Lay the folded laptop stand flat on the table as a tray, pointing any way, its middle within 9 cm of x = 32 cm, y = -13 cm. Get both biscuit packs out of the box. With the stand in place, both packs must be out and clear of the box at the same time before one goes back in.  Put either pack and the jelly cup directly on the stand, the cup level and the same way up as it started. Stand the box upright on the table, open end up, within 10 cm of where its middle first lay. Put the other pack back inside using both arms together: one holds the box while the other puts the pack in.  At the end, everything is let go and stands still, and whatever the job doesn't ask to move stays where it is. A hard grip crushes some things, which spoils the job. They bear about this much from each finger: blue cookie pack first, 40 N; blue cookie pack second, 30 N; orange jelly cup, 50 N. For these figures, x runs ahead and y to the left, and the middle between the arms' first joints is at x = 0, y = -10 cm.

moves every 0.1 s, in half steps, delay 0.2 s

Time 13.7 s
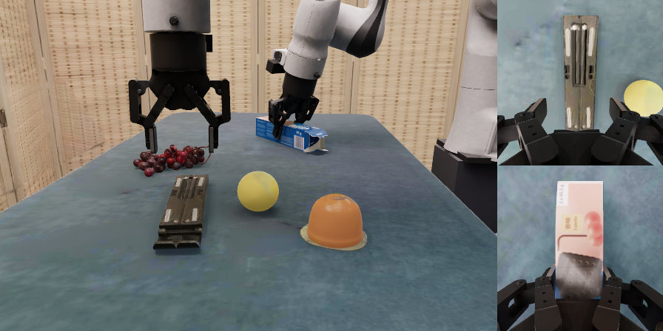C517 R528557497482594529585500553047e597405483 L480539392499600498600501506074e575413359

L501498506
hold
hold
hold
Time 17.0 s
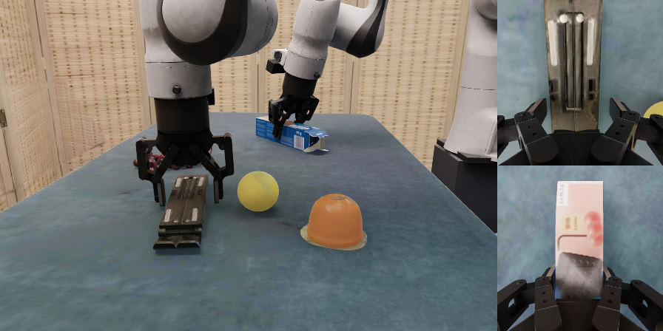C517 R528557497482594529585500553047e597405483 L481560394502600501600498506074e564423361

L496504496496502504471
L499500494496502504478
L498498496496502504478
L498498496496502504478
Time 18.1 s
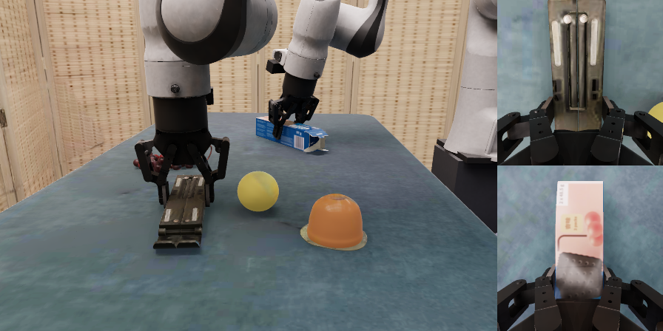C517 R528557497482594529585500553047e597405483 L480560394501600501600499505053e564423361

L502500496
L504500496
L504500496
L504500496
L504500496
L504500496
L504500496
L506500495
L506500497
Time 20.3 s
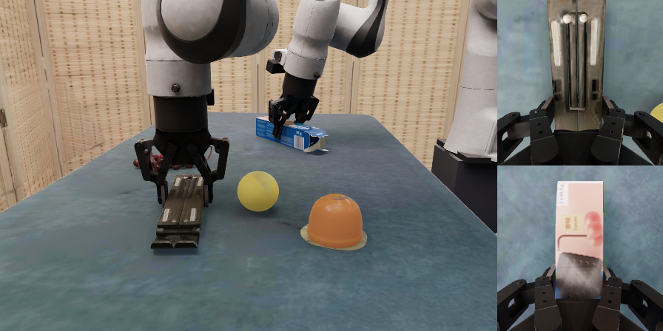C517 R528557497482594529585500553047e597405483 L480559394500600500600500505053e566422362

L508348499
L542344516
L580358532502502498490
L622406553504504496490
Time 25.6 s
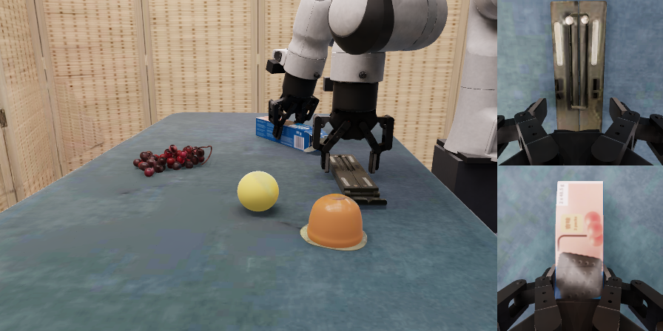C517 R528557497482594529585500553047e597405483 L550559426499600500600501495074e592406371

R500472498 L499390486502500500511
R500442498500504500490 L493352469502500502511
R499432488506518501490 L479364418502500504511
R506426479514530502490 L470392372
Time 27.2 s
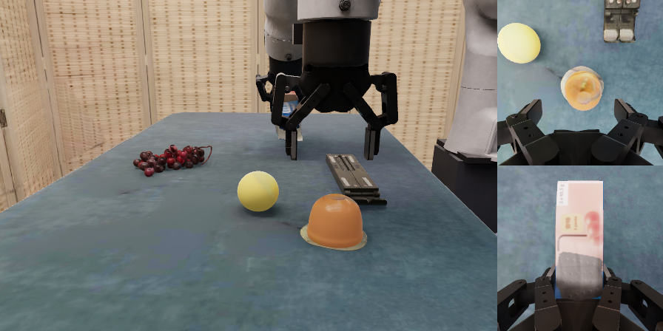C517 R527538483509583556599495490047e601402469 L529537369501600500600499495085e612396349

R492494463522552500490 L520488496
R492492461524552499490 L518488496
R488490463530540495490 L516490496
R486490467533528490490 L514490497
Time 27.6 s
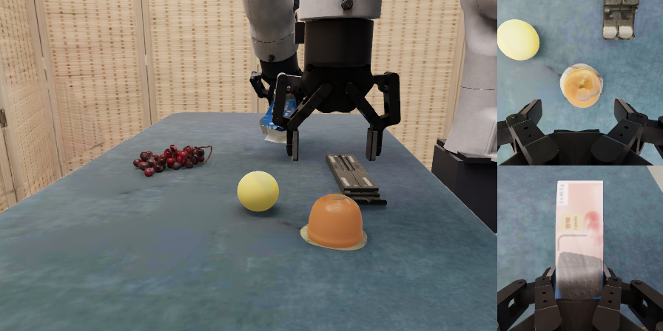C517 R526536478523577559594498466047e595405467 L530536369501600500600499495085e613396349

R485490469537518488490 L512492497
R485490469539512486490 L510494499
R483488472541508486490 L508494499
R481486476543506485490 L508496499
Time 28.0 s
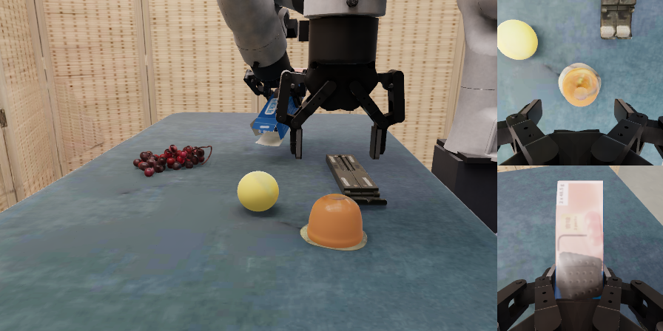C517 R525533474534566567590497457047e587411464 L531536369500600500600500495085e615396348

R476484480545504487490 L506496499
R472484485547502487490 L506496499
R469484489545500489490 L506496499
R469486491543498491490 L506496499
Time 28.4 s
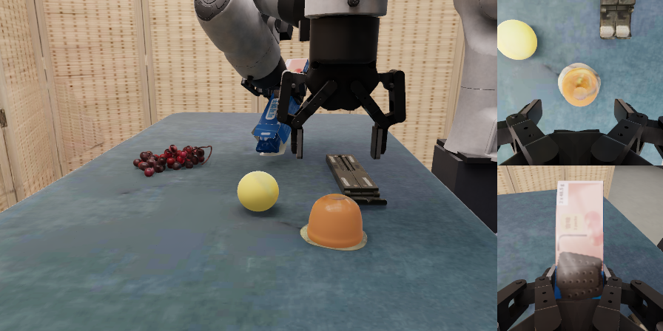C517 R525530469541551576589495455047e578418459 L531536369500600500600500495085e615396348

R472490497534498496490 L506496499
R476494503524498501490 L506496499
R484486516517498504490 L504496500
R491476527515498506490
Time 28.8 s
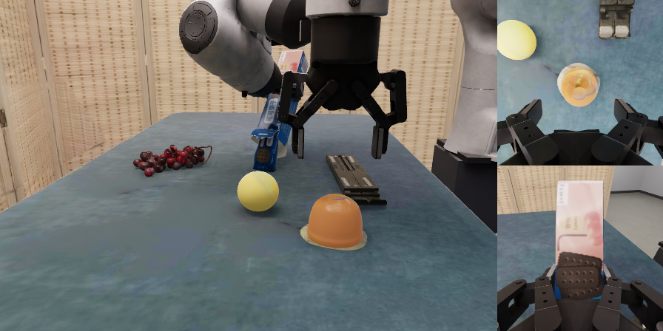C517 R524529466544538581589495454047e573424454 L531536369500600500600500495085e616395348

R498468538515498506490
R503460546513498507490
R512460555513496507490
R521462562511494505490 L496502500
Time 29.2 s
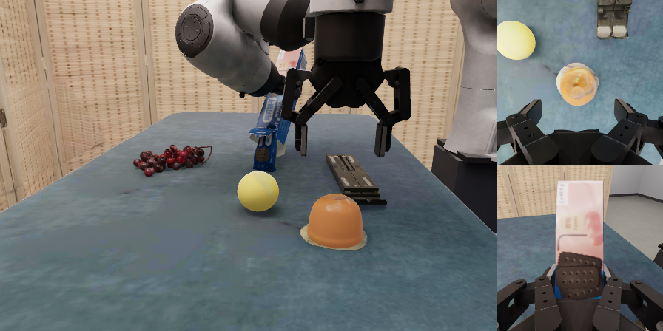C517 R523528468545537581588495453047e573425454 L532535369499600500600501494085e617395348

R527470567511494505490 L496502500
R530476571509492505490
R528482571507492505490
R528484571507492505490
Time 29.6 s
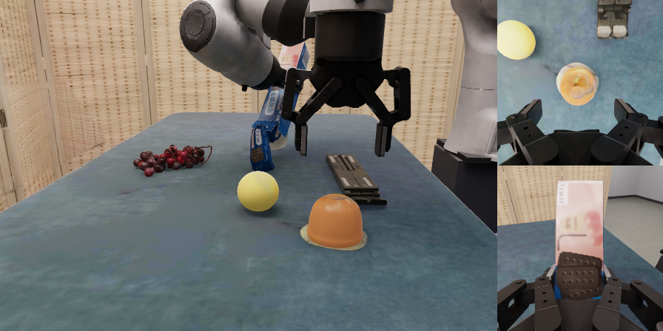C517 R526525475546535581588497452047e575422457 L532535369499600500600501494085e617395348

R527484569507492505490
R527484569507492505490
R529484569506492503490
R529482569506492503490
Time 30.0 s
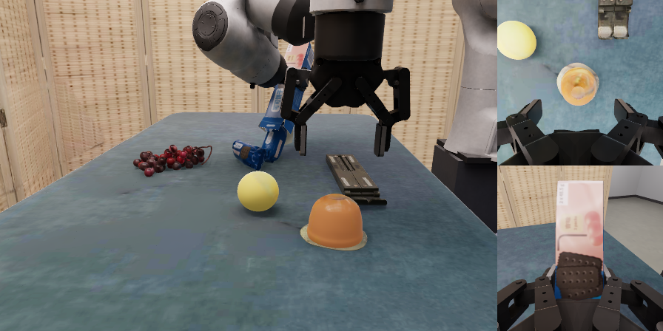C517 R530525483546535581588497452047e578418460 L532535369499600500600501495085e617395348

R529482569506492503490
R527484569504492504490
R527484567504492504490
R529484567504492504490
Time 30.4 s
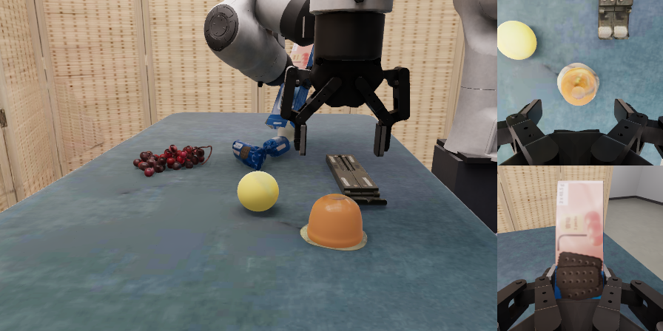C517 R534525490546535581587497451047e581415462 L532535369499600500600501495085e617395348

R529484567504492504490
R529484567504490504490
R529484567504490504490
R529484567504492504490
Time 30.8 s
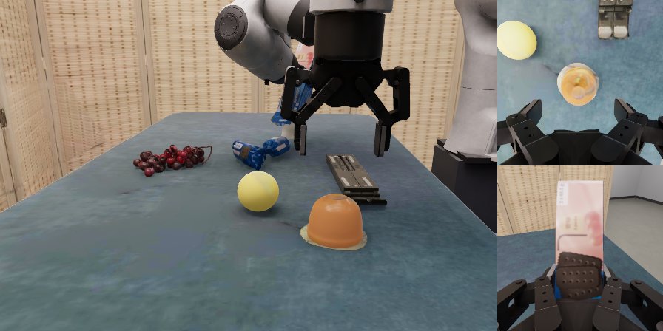C517 R537525498546535581587497452047e584413465 L532535369499600500600501495085e617395348

R531484565504492504490
R529484565504492504490
R521484550504492504490
R516484535504492504490
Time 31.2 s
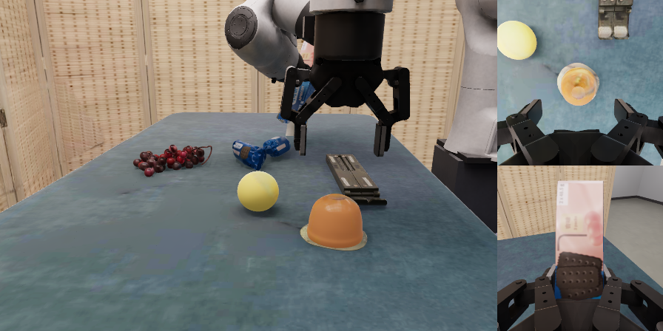C517 R540525504546535582588497452047e586410466 L532535369499600500600501495085e617395348

R509484523504492504490
R504486516504492504490
R502486516506492503490
R502488516506492503490
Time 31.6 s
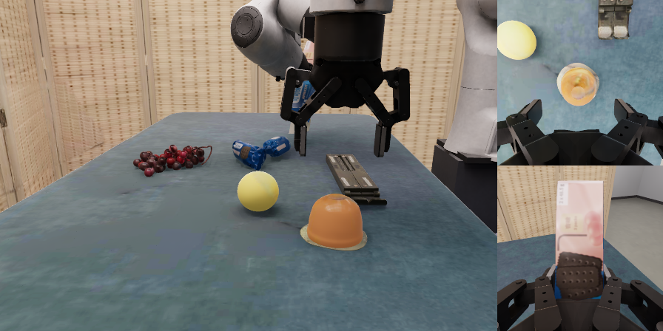C517 R543524508546536581588498452047e588409468 L532535369499600500600501495085e617395348

R502488516506492503490
R502488516506492503490
R502488516506492503490
R502488516506492503490
R503488512504494504490
R505490508
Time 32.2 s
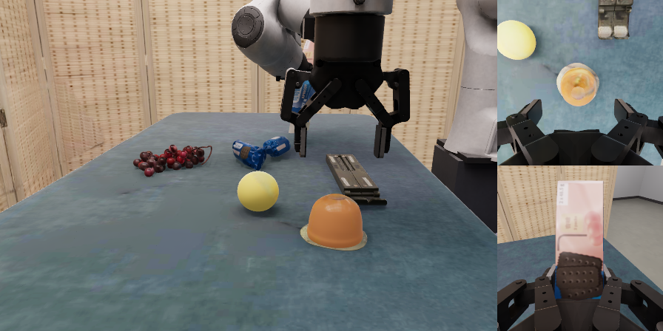C517 R542524509544534583588498453047e589409468 L532535369499600500600501495085e616395348

R502494504
R500496500
hold
hold
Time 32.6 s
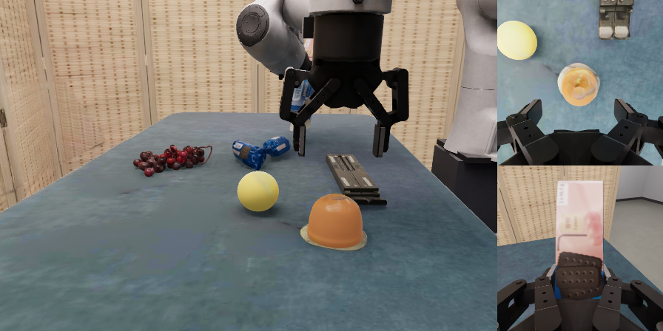C517 R543523510543534583589499455047e590408468 L531535369499600500600501495085e616395348

hold
L500530498
L500560498
L500558498
L504570498
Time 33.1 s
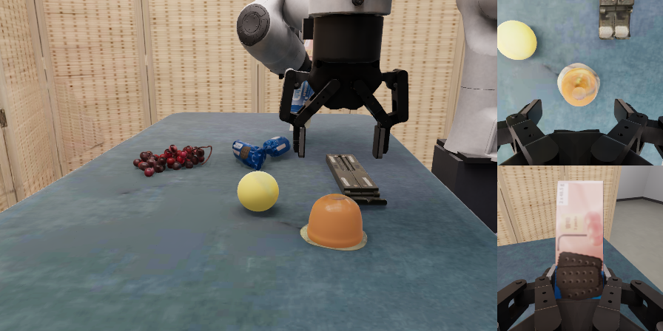C517 R543523510543534584589499455047e590408467 L531537369499600501600501495085e614396349

L504568498
L502560498
L500550498
L500540498
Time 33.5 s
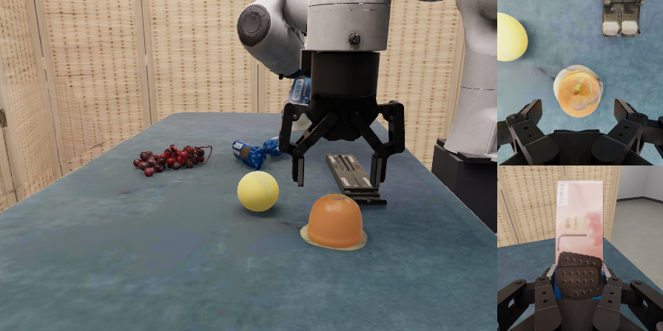C517 R543523510542534584589500455047e590408467 L532546369500600501600500495085e605397350

L498532498
L496526498
L494518499
L494516499
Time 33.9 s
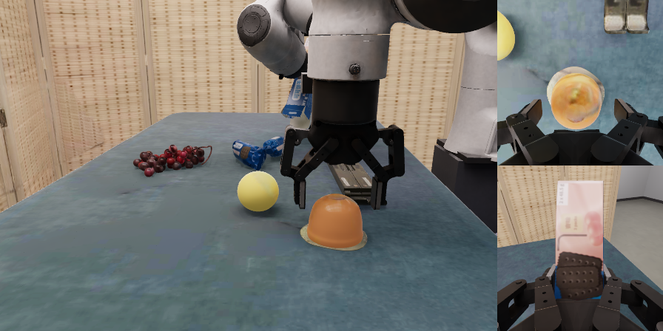C517 R543523510542534584589500455047e590408467 L532553369500600501600500495085e597400352

L494516499
L496516498
L496518498
L496512498
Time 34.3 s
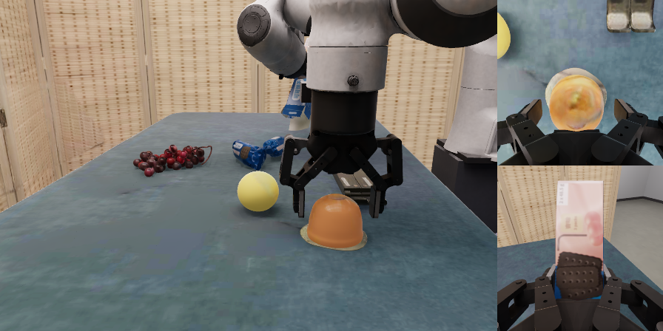C517 R543523510542534584589500455047e590408467 L532556369500600501600500495085e595401353

L496508498
L496502498
L496498496
L496498496
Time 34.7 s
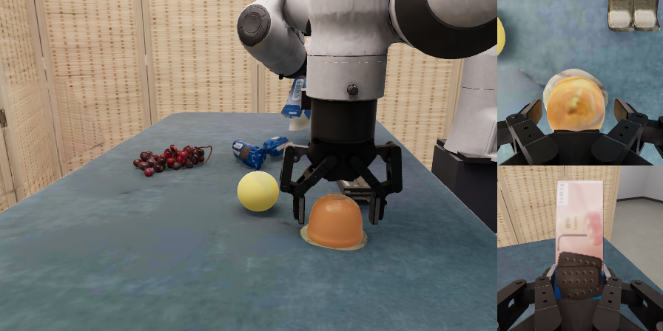C517 R543523510542534584589500455047e590408467 L532558369500600501600500495085e592402353

L496498496
L496498496
L496498496
L496498498
L498498496
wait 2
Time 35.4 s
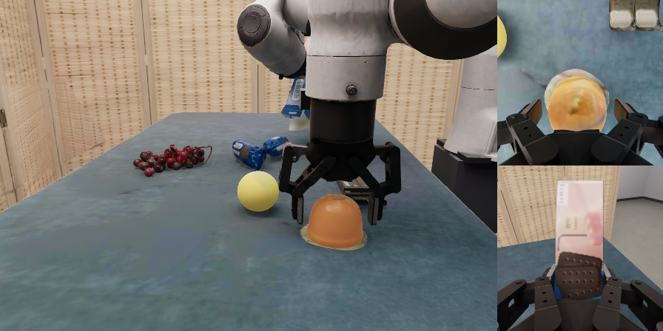C517 R543523510542534584589500455047e590408467 L532558369500600501600500495085e592402353

L500498498498500500460
L500498498498500500460
L500498498498498500460
L500498498498498500470
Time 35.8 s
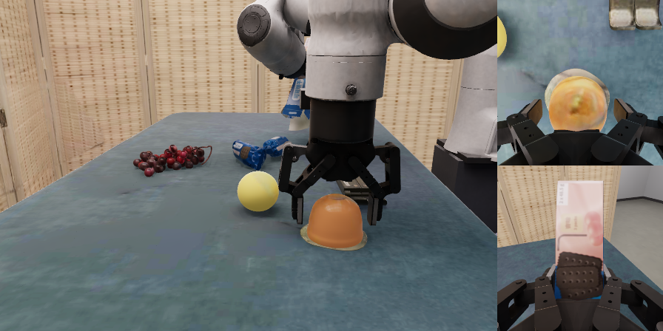C517 R543523510542534584589500455047e590408467 L532558369500600501600500494070e592402353

L502500498498498500481
L502500498500498498481
L502500498500496498481
hold
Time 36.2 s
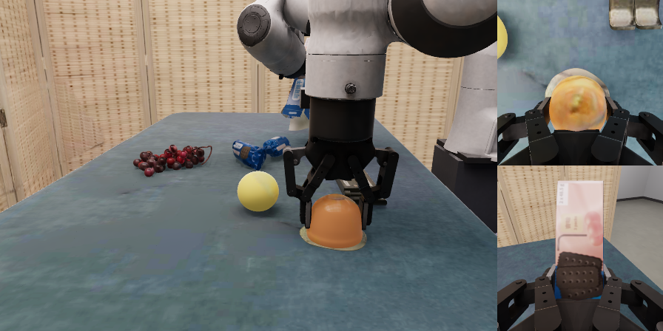C517 R543523510542534584589500455047e591407467 L531557369500600500600501493059e593402353

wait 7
R502482520496500500490 L502472498
R502464540494500503490 L502444498
R499472548477498509490 L504400502
R499484548459498514490 L507358507
R498496542448496522490 L527356545
R504502534442498524490 L547370582
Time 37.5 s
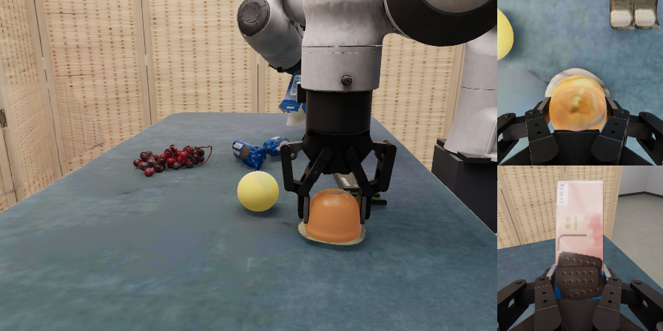C517 R541521515540543581589501455047e596405469 L530552368501600500600499494059e598400352

R507506525438498525490 L569412617
R510512517436500523490 L585450636
R507514513436500523490 L593478639
R503516514436500525490 L593490635
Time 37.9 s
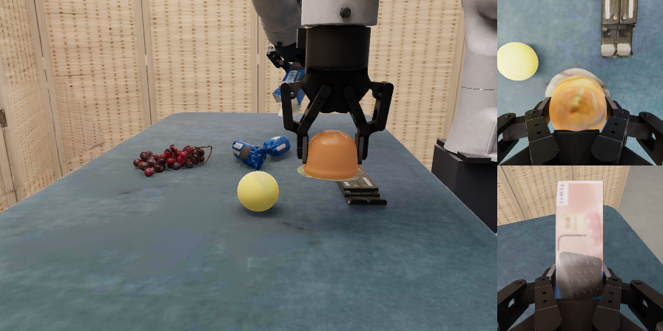C517 R539522521530569566591501458047e609399473 L533537383499600500600501493059e612396351

R501516514438500525490 L586496628
R498516516438500525490 L580504626
R498516516438500525490 L558538594
R494514519438500527490 L537572566502494498490
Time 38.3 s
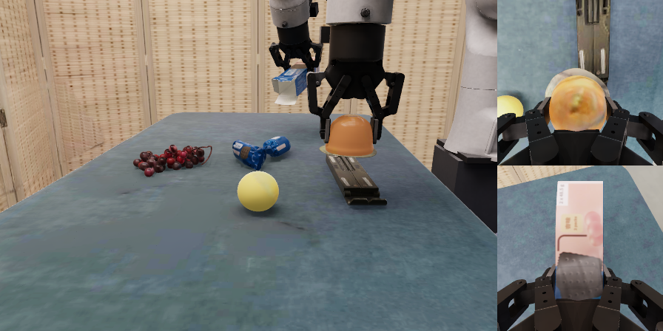C517 R539524524518590540591500459047e618397476 L545537403499600500600501493059e614396355

R492514521438500527490 L516582537
R490514521440498526490 L506582515
R488514521442498526490 L501568508
R484518522444498526490 L496552504
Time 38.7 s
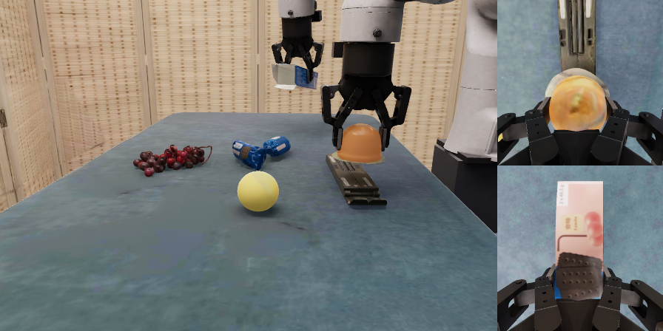C517 R538526527505599509592499460047e621396478 L550546411499600501600501494059e608398359

R480518522454498521490 L492528503
R478520522461498516490 L494510503
R474518517475500507490 L494498503
R473514511484500502490 L496496502
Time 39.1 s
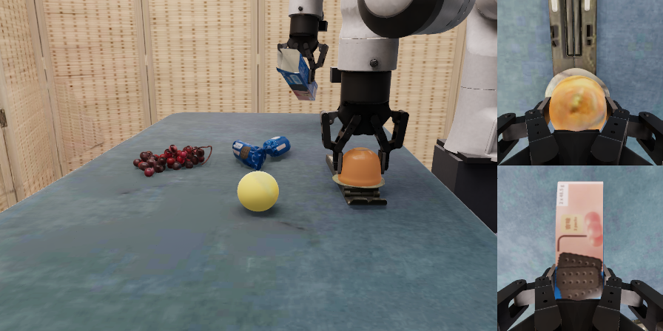C517 R539527529491598484592502461047e621397480 L550553411501600501600499494059e599401362

R473512507490500499490
R474510503492498501490
R476508503492498501490
R476508503492498501490
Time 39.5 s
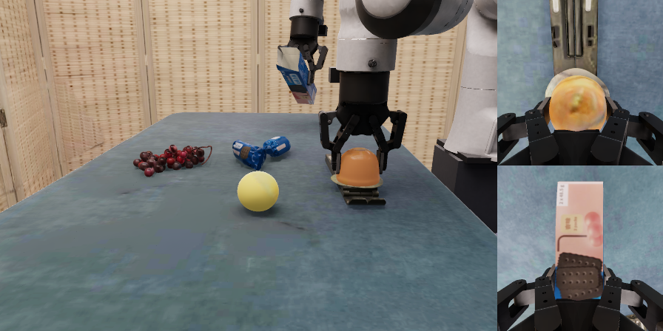C517 R539528530491598481592501460047e619397482 L550553412501600501600499494059e599401363

R476508503492500501490
R476508503492500501490
R476508503492500501490
R476508503492500501490
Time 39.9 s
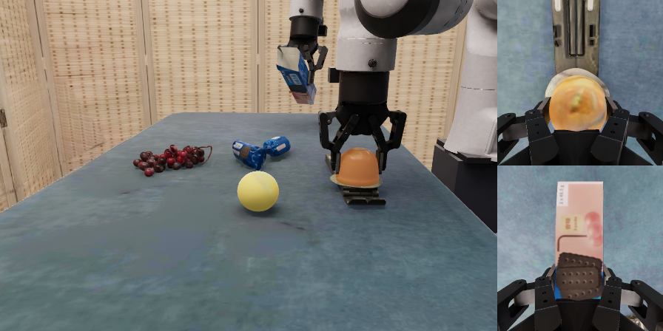C517 R539528530490598481592501461047e619397482 L549553411500600501600500496059e599401363

R476508503492500501490
R476508503492500501490
R478508502492500499490
R478508502492498499490
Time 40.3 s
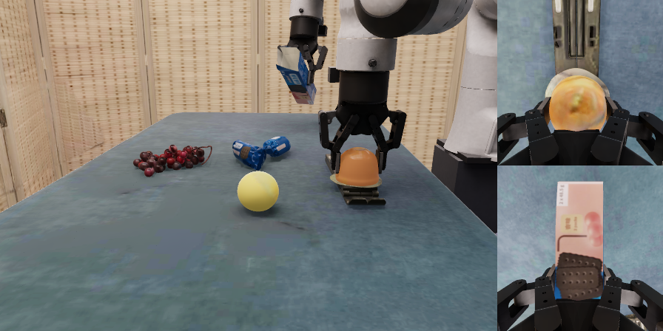C517 R539528530490598481592501460047e619397482 L550553412500600501600500496059e599401363

R480508504
R482508504
R482508504
R484506502
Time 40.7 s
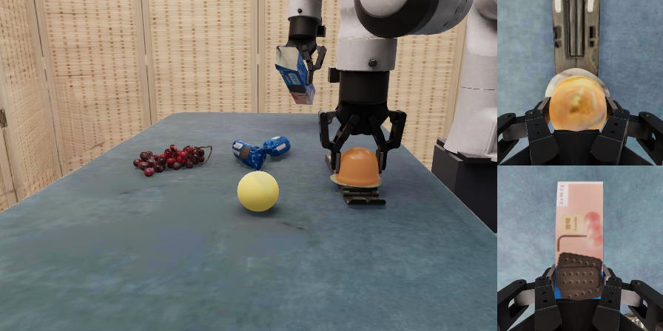C517 R538528530491597480592501461047e618398482 L550553412500600501600500496059e599401363

R486506503
R488504501
R490504501
R490502501
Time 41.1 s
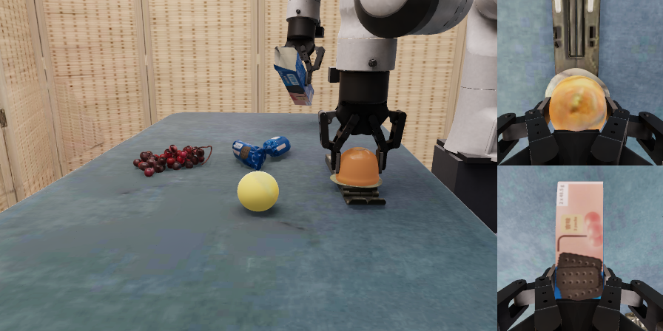C517 R537529530491597479592500461047e617398483 L550553412500600501600500496059e599401363

R490502501
R490502501
R492504501
R492504501 L502498498498500500526
R492504501 L502498498498500500526
R494504501 L502498498498500500526
R494502501 L502498498500500500518
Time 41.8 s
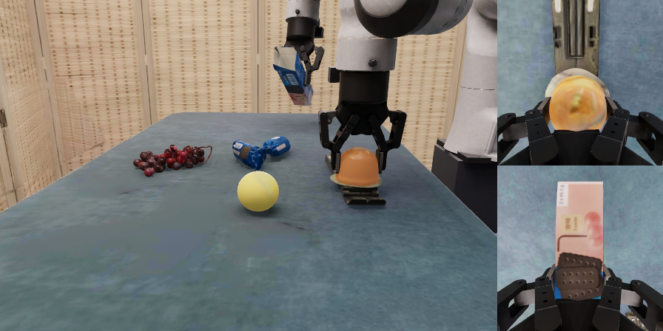C517 R537529530491597478592500461047e616398483 L550553412500600500600500495067e599401363

R494502501 L502498498500500500506
R494502501 L502500498
R494502501 L502500498
R494502501 L502500498
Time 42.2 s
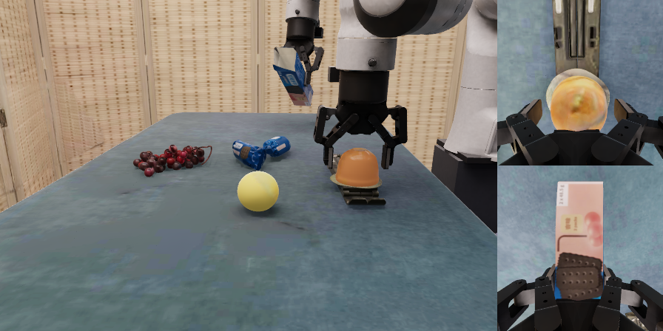C517 R537529530491597478592500461047e616398483 L549553412500600501600500495085e599401363

R494502501 L504500498
R496502500 L504500498
L504500498
L504500498
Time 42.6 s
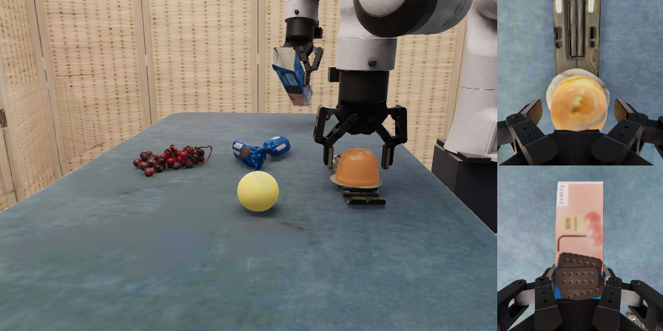C517 R536529530491597477592500461047e615398483 L549553412500600501600500495085e599401363

L504472498
L504444498
L500402502
L497368508
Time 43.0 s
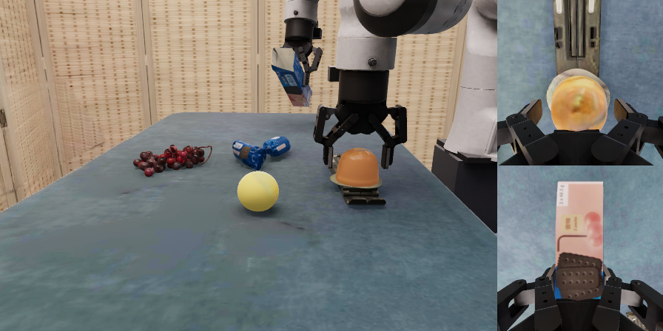C517 R536529530491597477592499461047e615398483 L549552412500600500600500496085e602400362

L478374541
L463398572
L451444604502506498481
L443486625501508494481
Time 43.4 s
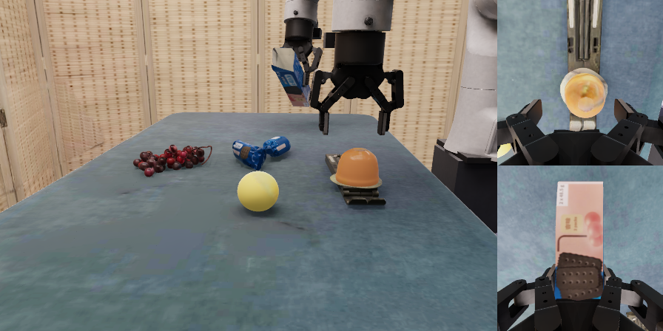C517 R536529530491597477592499461047e615398483 L545534416498600500600502496085e611397358

L436520634499520492482
L428542638497530490500
L425558643497544490500
L423562643499554490500
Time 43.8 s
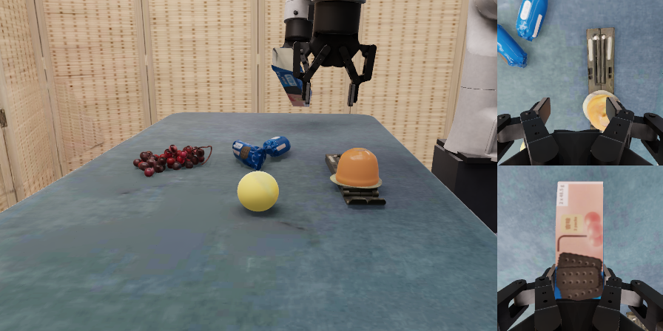C517 R536529530491597477592499461047e615398483 L537528432495600500599505487066e606399362

L422560641499560490500
L424554637499562490500
L436544615499552492500
L446538598499544492500
